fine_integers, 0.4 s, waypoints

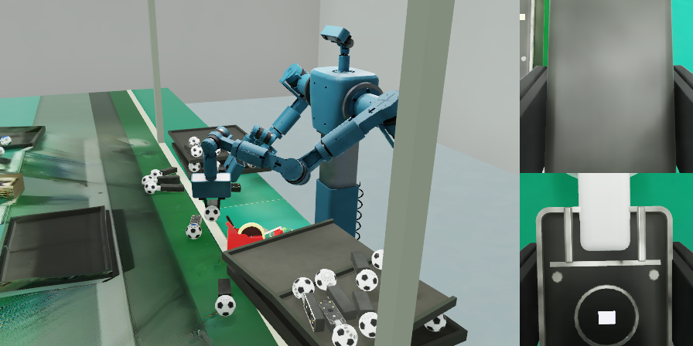R 445 -238 58, 45 -20 -87, -17 -98 13, 39. L 565 56 97, -10 -36 -93, -96 28 0, 39. Camera 981 1742 866, -32 -88 -34, -94 34 0
44507,-23801,5773,28756,-2047,7091,3924,56505,5615,9713,16866,-22628,3277,3881

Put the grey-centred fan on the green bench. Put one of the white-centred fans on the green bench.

43676,-23614,3176,28822,-2035,7016,6212,47766,3121,5703,12896,-24729,2482,0
